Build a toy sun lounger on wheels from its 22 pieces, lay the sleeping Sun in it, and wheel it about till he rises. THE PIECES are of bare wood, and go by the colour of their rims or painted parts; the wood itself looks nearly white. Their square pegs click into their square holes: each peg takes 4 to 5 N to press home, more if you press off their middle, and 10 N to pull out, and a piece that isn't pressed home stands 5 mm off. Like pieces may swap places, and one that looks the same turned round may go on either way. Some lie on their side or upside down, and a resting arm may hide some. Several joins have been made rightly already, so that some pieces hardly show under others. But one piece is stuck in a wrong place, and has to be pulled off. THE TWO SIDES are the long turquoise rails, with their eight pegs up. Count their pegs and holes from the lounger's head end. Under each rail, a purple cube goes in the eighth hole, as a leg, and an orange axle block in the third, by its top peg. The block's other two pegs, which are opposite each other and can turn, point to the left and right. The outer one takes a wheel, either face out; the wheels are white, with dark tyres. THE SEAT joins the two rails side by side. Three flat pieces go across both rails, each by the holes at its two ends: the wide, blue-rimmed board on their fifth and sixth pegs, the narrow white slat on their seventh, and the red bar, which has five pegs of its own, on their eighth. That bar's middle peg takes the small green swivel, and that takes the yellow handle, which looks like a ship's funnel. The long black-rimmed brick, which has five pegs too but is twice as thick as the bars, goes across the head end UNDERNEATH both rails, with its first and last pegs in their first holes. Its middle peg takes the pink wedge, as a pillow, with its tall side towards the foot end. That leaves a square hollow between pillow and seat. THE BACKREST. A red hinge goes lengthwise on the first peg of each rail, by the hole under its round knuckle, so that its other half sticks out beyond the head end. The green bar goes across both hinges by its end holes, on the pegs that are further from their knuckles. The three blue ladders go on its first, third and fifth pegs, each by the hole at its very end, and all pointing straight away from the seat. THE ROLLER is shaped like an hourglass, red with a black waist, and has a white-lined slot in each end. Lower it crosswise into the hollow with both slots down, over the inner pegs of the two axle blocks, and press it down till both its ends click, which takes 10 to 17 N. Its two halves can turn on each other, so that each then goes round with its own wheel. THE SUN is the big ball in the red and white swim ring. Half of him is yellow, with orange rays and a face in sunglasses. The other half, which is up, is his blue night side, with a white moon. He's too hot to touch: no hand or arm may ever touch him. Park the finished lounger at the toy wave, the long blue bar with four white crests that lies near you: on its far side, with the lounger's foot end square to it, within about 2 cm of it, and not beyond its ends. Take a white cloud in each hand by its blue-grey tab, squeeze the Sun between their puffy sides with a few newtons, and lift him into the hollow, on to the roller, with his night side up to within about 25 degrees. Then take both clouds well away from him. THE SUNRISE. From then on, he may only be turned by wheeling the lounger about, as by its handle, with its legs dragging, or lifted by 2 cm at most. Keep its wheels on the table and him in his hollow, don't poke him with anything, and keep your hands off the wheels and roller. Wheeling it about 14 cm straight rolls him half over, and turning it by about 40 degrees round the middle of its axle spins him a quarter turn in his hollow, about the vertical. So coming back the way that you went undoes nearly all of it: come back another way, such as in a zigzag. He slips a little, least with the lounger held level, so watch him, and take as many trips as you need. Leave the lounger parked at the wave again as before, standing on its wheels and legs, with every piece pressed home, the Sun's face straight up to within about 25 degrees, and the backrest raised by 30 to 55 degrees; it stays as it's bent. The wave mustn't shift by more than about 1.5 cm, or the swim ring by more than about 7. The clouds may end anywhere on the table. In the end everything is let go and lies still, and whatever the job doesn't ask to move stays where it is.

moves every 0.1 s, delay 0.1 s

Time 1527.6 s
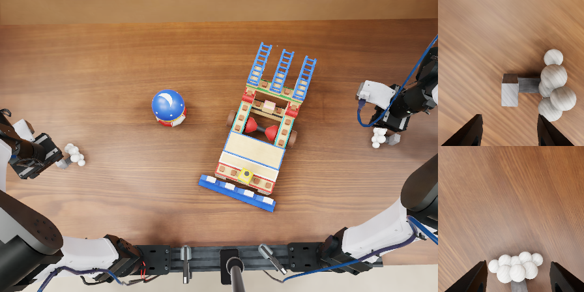C572 R606675329495599513544491589048 L388683303489599513576500565039

R530508497498493504500
R538511494498494504500
R529509495499495503500
R525509495499494503500
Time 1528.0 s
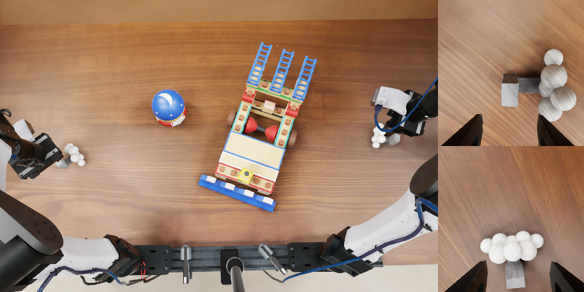C572 R617679326492599509542495591048 L388683303489599513576500565039

R522507496499494504500
R523508495500495504500
R521508494500496503500
R515505497500496503500
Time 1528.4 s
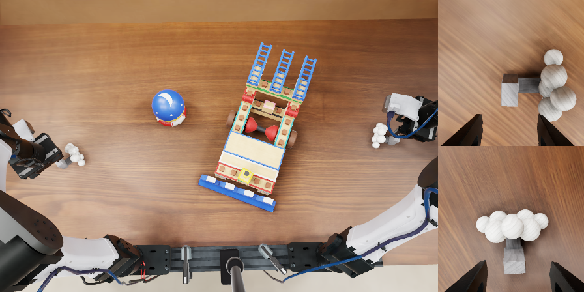C572 R624682323489599508539497592048 L388683303489599513576500565039

R512504499500496503500
R511504500500497503500
R511504499500498503500
R510504498500498502500
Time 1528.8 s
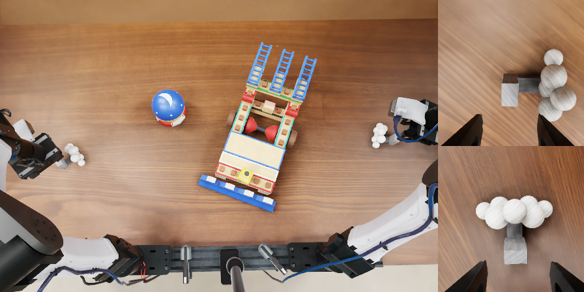C572 R627683322487599507537498593048 L388683303489599513576500565039

R510504498
R510504498500498502500
R509505499500498503500
R507503500
